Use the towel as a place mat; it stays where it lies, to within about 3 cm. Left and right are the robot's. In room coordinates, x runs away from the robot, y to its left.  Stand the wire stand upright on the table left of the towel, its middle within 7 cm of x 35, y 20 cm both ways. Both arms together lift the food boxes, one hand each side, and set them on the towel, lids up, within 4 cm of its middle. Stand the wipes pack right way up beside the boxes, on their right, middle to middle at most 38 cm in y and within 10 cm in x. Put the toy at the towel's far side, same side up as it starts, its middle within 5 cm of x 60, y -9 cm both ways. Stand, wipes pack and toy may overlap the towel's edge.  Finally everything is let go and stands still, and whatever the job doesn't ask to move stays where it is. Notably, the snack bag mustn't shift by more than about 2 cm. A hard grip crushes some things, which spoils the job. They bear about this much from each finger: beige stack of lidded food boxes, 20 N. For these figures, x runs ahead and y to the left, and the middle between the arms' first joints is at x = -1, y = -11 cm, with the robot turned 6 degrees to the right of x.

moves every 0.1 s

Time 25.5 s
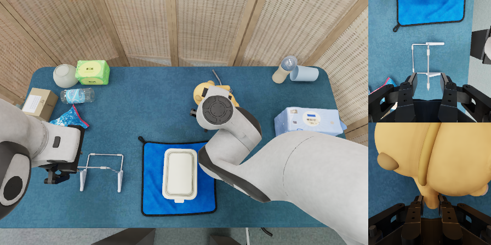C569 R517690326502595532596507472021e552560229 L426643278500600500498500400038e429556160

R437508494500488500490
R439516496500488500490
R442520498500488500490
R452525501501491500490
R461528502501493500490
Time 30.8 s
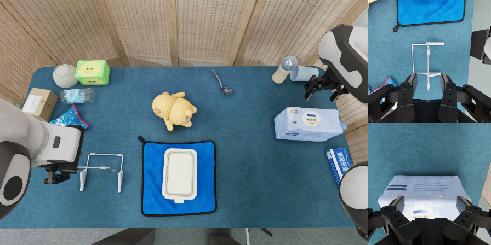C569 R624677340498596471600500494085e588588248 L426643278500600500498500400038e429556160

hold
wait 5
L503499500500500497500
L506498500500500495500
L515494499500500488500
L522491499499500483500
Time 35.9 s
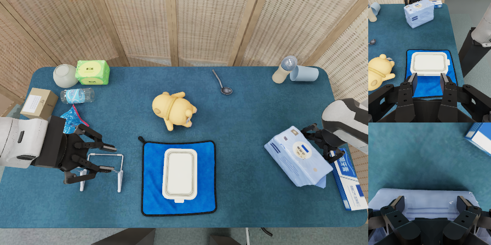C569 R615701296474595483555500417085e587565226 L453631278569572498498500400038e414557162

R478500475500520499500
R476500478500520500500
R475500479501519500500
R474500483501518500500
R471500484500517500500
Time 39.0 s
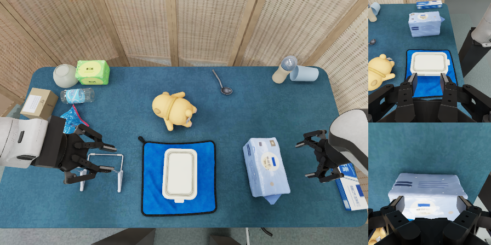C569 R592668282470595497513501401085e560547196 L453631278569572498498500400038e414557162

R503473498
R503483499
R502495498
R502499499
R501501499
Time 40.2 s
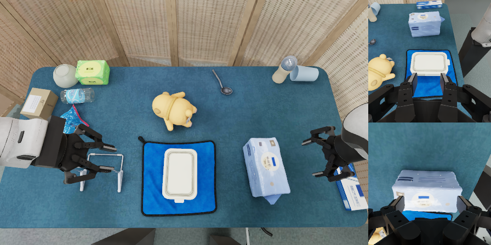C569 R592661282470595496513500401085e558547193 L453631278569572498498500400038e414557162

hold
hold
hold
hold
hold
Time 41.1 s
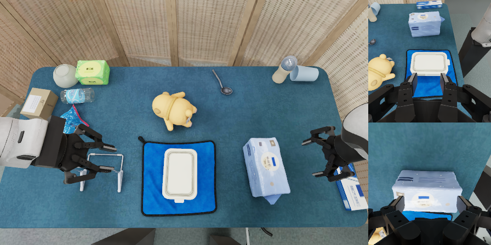C569 R593661282470595496513500401085e558547193 L453631278569572498498500400038e414557162

done
